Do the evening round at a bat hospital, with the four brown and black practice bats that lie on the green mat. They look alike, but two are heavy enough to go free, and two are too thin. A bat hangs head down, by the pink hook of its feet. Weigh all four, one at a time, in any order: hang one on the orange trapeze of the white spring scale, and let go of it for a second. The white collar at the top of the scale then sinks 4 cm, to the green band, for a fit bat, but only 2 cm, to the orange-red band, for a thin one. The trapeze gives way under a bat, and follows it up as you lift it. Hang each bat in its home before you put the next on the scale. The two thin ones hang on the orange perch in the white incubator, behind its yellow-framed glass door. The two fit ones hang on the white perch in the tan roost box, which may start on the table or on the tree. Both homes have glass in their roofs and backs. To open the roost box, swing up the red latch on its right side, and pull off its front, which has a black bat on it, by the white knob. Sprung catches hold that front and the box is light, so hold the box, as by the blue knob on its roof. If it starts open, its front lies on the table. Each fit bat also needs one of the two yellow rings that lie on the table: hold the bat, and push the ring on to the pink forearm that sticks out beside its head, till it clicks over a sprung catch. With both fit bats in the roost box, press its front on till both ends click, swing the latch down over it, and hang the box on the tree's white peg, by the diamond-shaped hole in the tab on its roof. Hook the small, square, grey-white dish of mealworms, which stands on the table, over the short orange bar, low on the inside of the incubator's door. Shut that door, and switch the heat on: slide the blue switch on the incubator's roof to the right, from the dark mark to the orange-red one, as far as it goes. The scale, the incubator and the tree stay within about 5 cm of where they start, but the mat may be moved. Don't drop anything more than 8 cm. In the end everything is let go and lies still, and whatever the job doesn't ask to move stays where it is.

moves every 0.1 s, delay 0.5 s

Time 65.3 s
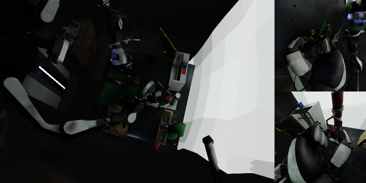C574 R537766315588541477475500403030 L483785372501600500505500400020

R500503499
R499503499
R499503499
R499502499
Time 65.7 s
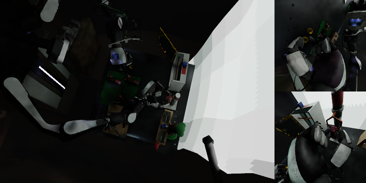C574 R537766315588541477475500403030 L482782372501600501505501400020

R500502499
R500502499
R499502499
R499503499
R499503499
R499503499
R500502499
R500505499499500499500
R499508500
R499510500499500499500
R499511501499500499500
R499511501500500498500
R499510501
R499508501500500500468
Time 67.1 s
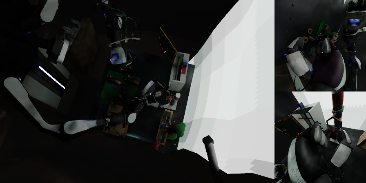C574 R537766315589540477475500403030 L482782372501600501505501400020

R499505501499501500468
R500503500500501501481
R499504500500500501481
R499503499500500501481
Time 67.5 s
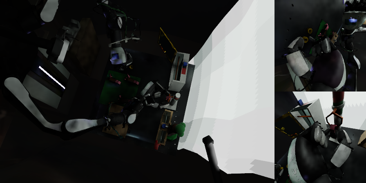C574 R537769315590537477475500403030 L482782372501600501505501400020

R499503499
R500502499
R500502499
R500502499
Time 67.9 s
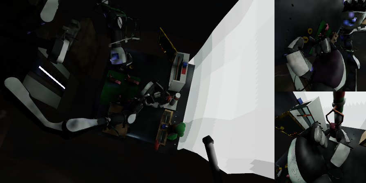C574 R537770315590536477475500403023 L482782372501600501505501400020

R499503499
R499503499
R500502499
hold
